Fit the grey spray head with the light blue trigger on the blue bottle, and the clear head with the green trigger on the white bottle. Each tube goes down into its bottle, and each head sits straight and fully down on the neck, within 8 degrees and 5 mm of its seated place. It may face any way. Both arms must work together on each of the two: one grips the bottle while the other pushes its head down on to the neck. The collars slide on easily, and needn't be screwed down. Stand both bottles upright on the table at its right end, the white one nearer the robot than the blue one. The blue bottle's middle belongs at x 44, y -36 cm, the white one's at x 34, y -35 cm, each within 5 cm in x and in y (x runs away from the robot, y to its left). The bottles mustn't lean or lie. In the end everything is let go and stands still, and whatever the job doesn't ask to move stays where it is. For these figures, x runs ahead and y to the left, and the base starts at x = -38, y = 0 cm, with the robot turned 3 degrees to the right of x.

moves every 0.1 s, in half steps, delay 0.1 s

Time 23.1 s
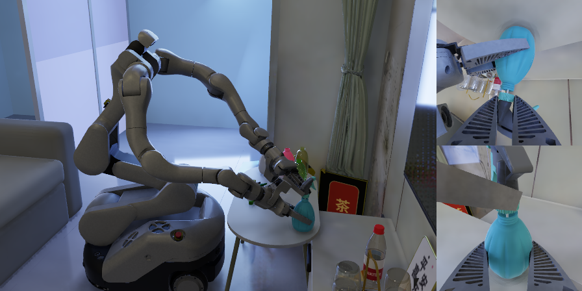C520 R589714620578556529534502406088e440649609 L588687619550540424576521561030e500593725 E500542

hold
L498506500
L496508500
L496510500
L498508500
L498508498
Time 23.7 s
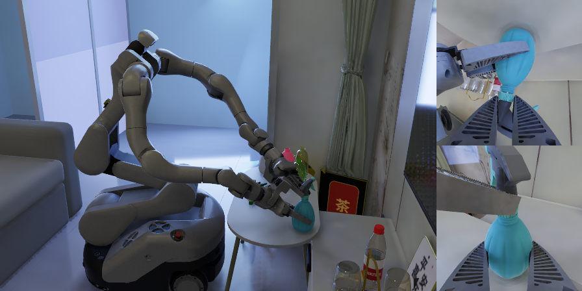C520 R589714620578556529534502406088e440649609 L588688619550540424576521561030e499594724 E500542

L500508498
L500512498
L500516500
L498516500
L498514500
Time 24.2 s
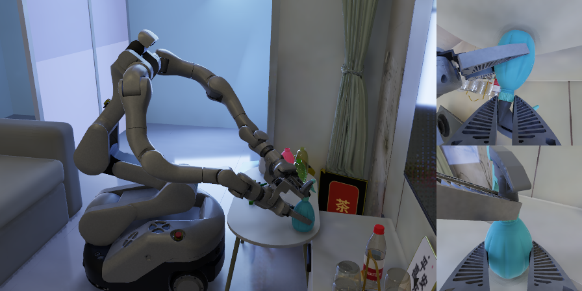C520 R589714620578556529534502406088e440649609 L588690619551540423576521561030e499596723 E500542

L498510500
L498506500
L498504500
L498504500
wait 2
L498502500500500500521
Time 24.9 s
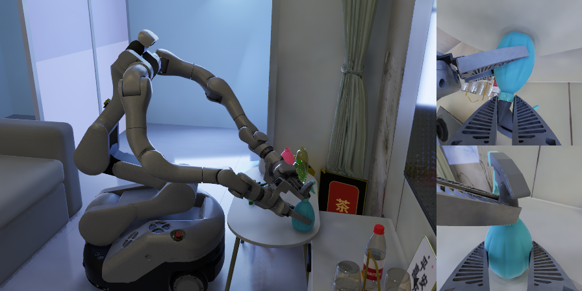C520 R589714620578556529534502406088e440649609 L588691619550540424576521561030e498597722 E500542

L498502500500500500521
L500502500500500500516
hold
hold
hold
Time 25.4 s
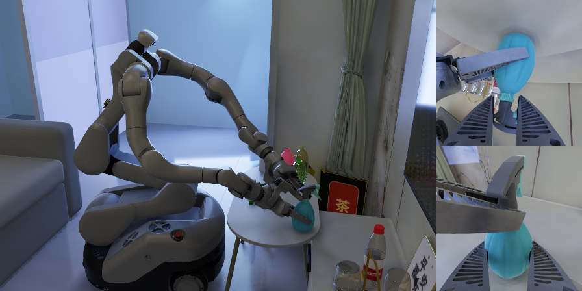C520 R589714620578556529534502406088e440649609 L588692619550540424576521561048e499596724 E500542

hold
R498502500500500500520 L485486528498498502500
R498502500500500500520 L467472555496498502500
R496498498500500500519 L473462579480486504500
R498494496500500498507 L480464586464474509500
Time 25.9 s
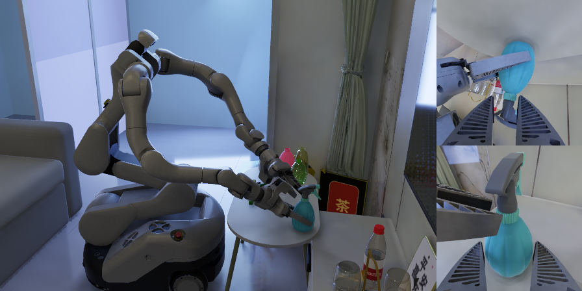C520 R588715621577557529534502406107e439650608 L582688627552537423574526562048e500596734 E500542

R486482490 L478480596446462515500
R476468484 L478490600434454519500
R458458481 L472508607432452525500
R448452479 L466518607432452525500
R442458487496496502500 L460526607438452525500
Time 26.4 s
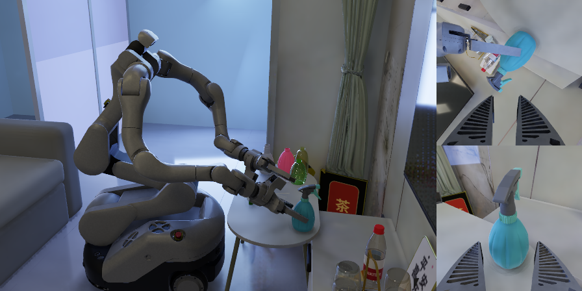C520 R581707617578556529534501406109e432649604 L577681650576505435543571556048e492614752 E500542

R440462497494490504500 L454534605442454527500
R440470517490480508484 L452532603444456527500
R441478531484472512484 L450536601446456527500
R443480543480464514478 L448536599446458527500e395578530
R445482545478460514486 L446536597446458527500e389570528
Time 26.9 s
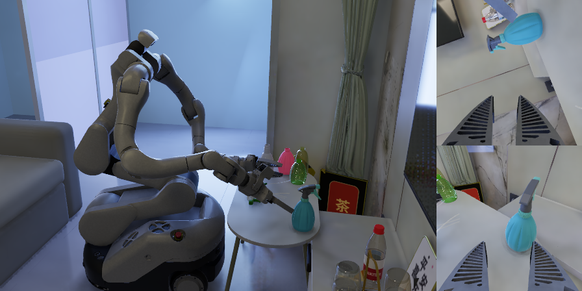C520 R564702624565566537552496415084e427645593 L570683676595497470510597521048e471635760 E500542

R453478541476460512479 L440546595445460529500
R455476539474462510486 L442538591443460529500
R463478541474462510485 L442534589438462525508
R467482547476462512492 L442532589436464521508
R481482546478462510492 L440534589434466519514
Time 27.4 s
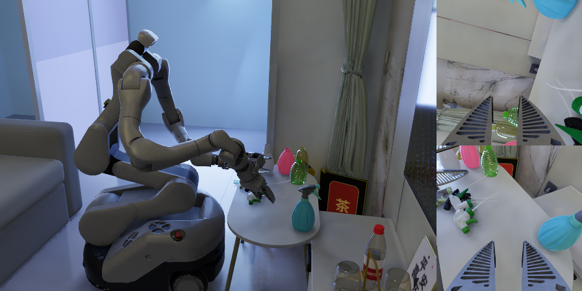C520 R547703639536584541583492444052e440634582 L558689705599513507491592461057e441647766 E500542

R491484550478462508500 L442530591432466517511e368518512
R497486552478462508493 L444528591432466515515e364510507
R501482556478462508495 L438538585430466517511
R503480560478462506494 L442532585432468515516
R501482566480462508500 L448522587436470511512
